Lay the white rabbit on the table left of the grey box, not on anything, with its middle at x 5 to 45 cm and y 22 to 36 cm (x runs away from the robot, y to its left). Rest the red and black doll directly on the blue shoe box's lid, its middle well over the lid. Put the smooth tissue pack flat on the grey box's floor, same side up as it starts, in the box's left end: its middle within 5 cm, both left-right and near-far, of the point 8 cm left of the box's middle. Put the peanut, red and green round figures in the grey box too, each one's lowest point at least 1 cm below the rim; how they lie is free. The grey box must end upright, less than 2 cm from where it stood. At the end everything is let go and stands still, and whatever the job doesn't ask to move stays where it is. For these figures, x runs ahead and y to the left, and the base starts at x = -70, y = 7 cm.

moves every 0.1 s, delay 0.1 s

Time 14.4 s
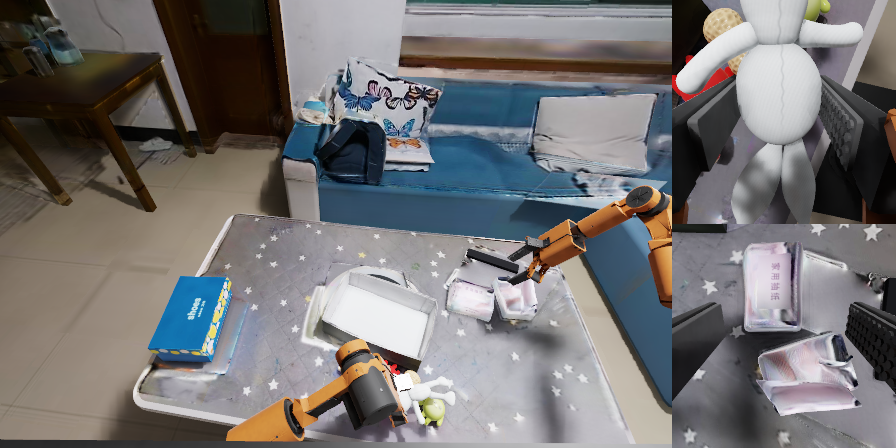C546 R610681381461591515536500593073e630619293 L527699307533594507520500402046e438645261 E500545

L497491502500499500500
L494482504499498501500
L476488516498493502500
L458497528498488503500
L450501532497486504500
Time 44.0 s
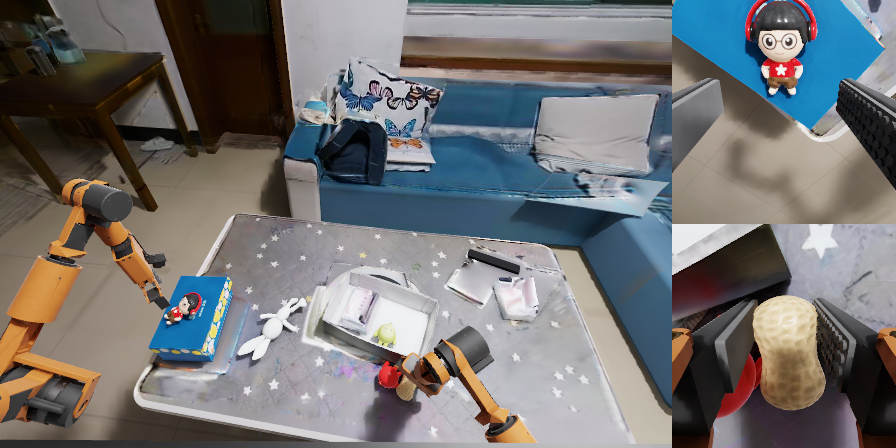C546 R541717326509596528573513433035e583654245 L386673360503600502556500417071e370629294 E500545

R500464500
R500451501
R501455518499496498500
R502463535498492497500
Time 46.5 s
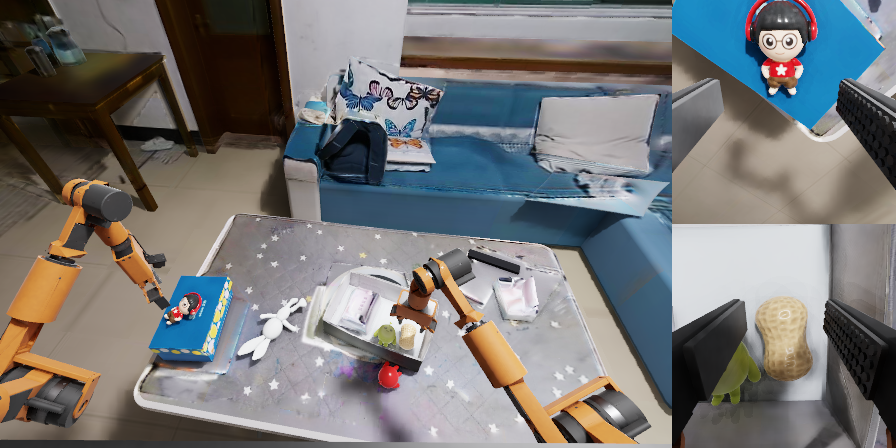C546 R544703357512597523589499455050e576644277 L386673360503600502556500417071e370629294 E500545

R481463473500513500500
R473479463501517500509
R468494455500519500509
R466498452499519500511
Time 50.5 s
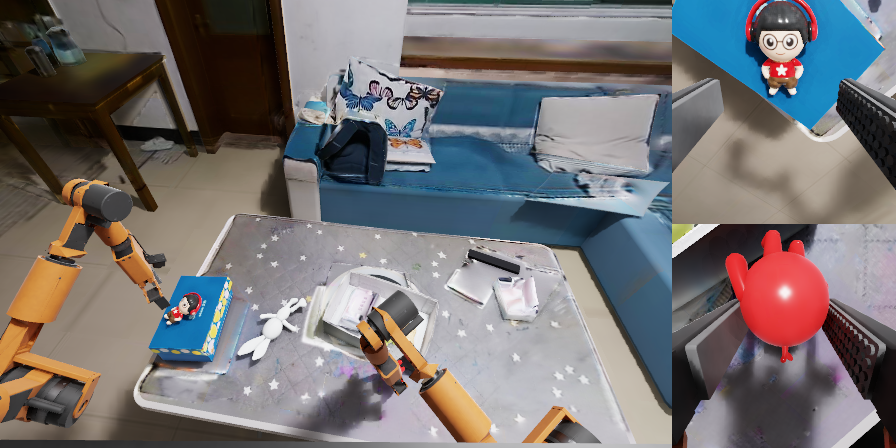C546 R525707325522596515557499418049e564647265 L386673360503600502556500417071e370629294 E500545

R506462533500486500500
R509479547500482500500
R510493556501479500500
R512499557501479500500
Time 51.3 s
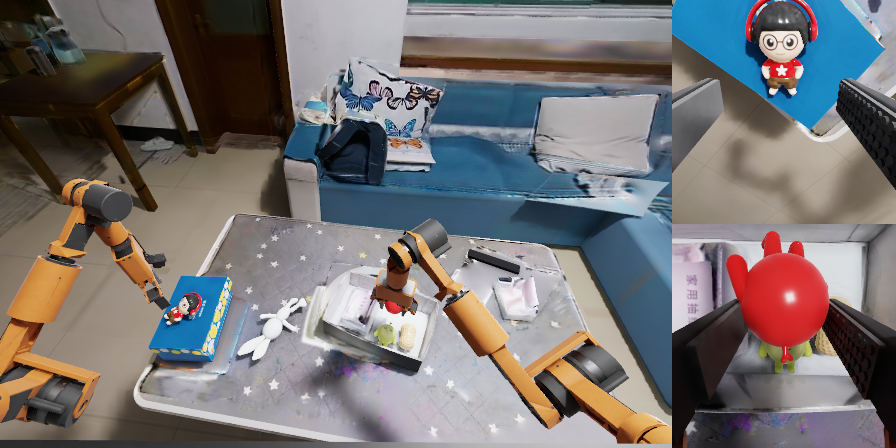C546 R531696364510597524593500462049e574636290 L386673361503600502556500417071e370629294 E500545

R503540511500497501500
R502539503
R500532500
R500524499
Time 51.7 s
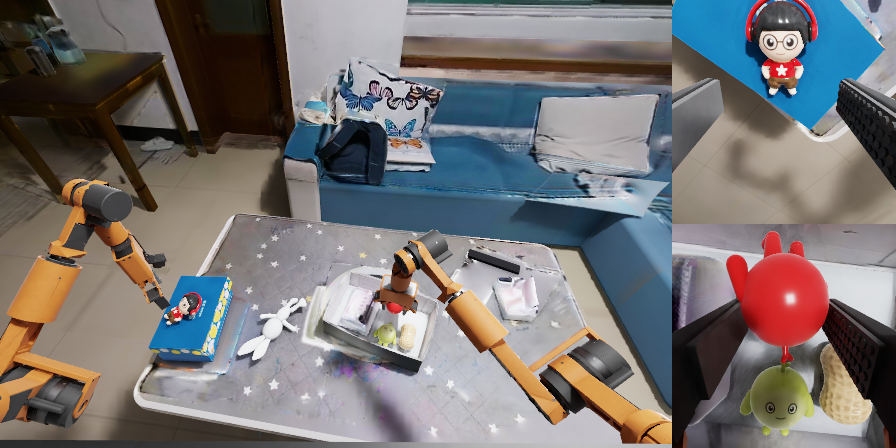C546 R534711371508597525595500467049e576636291 L386673361503600502556500417071e370629294 E500545

R499517500
R500508500500499500514
R500500500500499500514
R501499500500500500511
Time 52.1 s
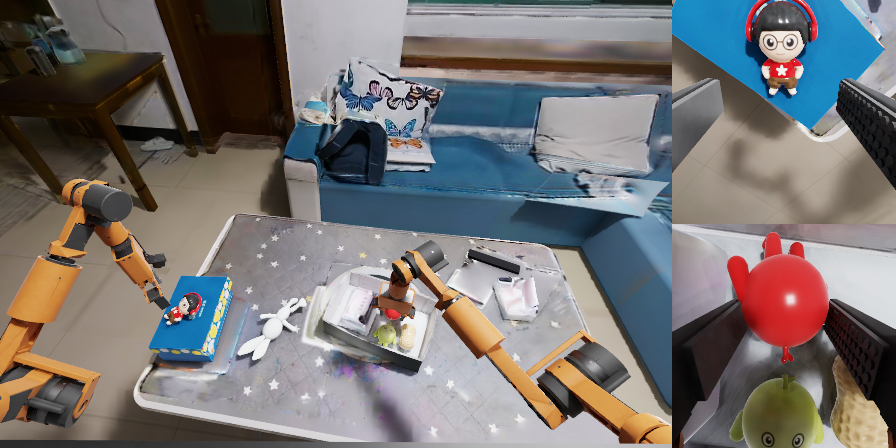C546 R534717370508597525595500468055e575637290 L386673361503600502556500417071e370629294 E500545

hold
hold
hold
R500489500
R500479500
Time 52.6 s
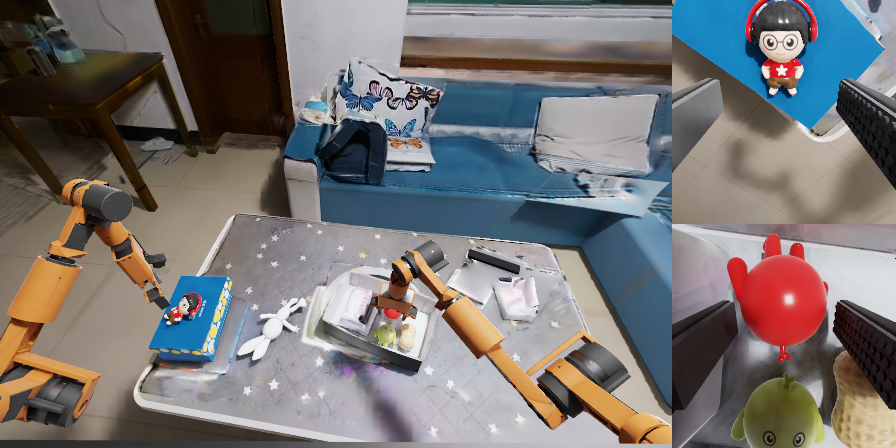C546 R533716370508597525595500468061e576636290 L386673361503600502556500417071e370629294 E500545

R501462499
R501447499
R515450489500500500505
R527456479500500500505
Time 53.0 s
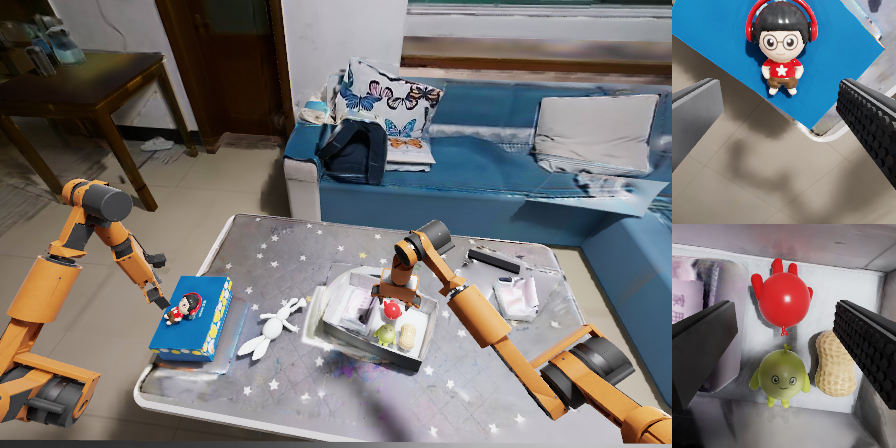C546 R534699369508597525595500469062e578635292 L386673360503600502556500417071e370629294 E500545

R536468472501501500509
R542480467500501499507
R533487474500500499507
R522492483e514507486
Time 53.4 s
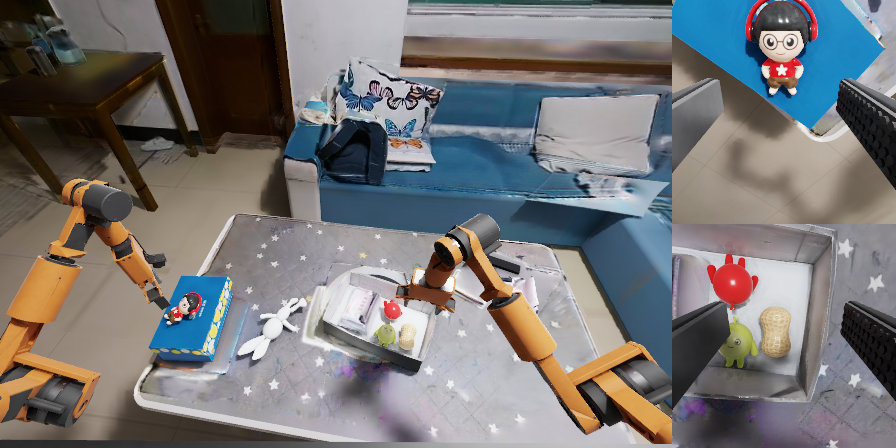C546 R549686357509596525595500468069e590639287 L386673361503600502556500417071e370629294 E500545

R511497492e505504492
R503500498
hold
hold
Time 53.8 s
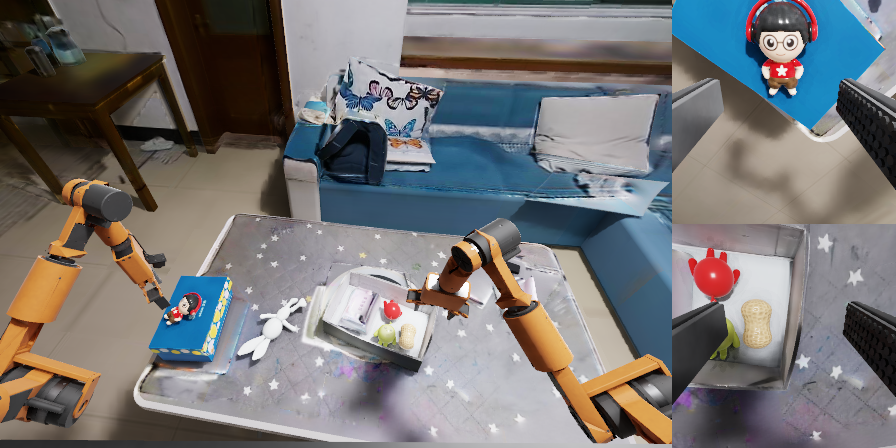C546 R553684353508596525595500468071e593640284 L386673361503600502556500417071e370629294 E500545

hold
hold
hold
hold
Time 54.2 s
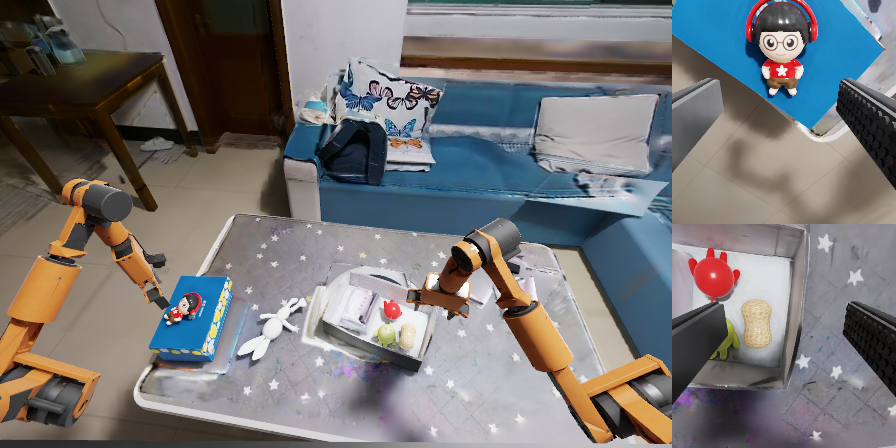C546 R553684353508596525595500468071e593640284 L386673361503600502556500417071e370629294 E500545

hold
hold
hold
hold
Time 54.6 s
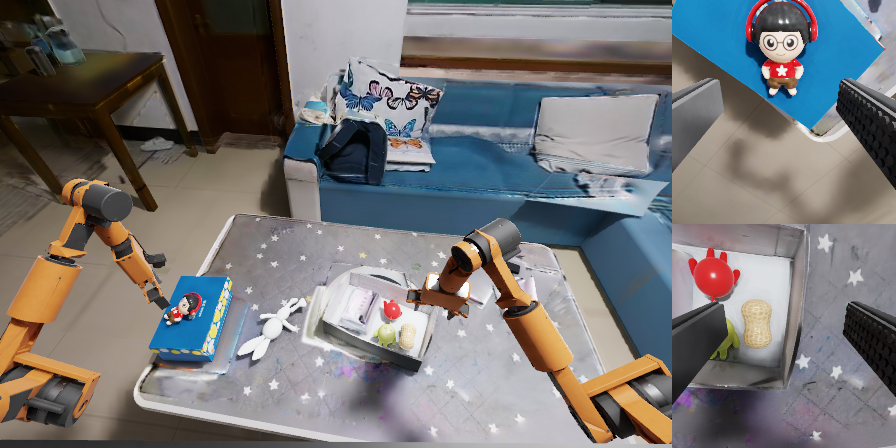C546 R553684353508596525595500468071e593640284 L386673361503600502556500417071e370629294 E500545

hold
hold
hold
hold
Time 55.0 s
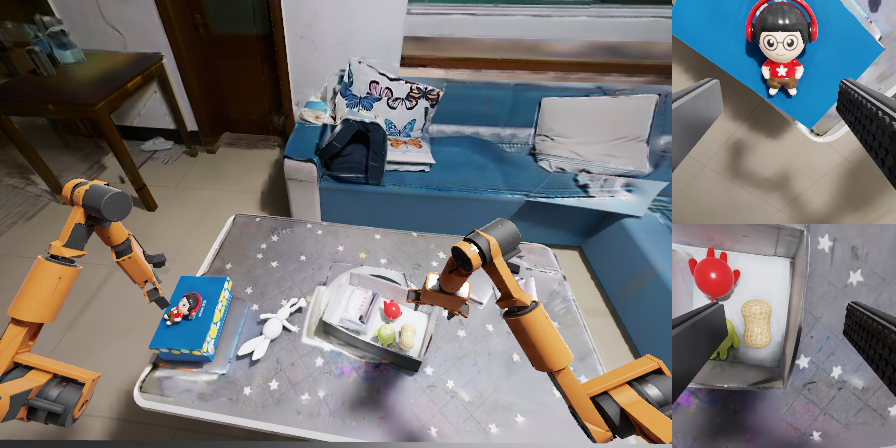C546 R553684353508596525595500468071e593640284 L386673361503600502556500417071e370629294 E500545

done
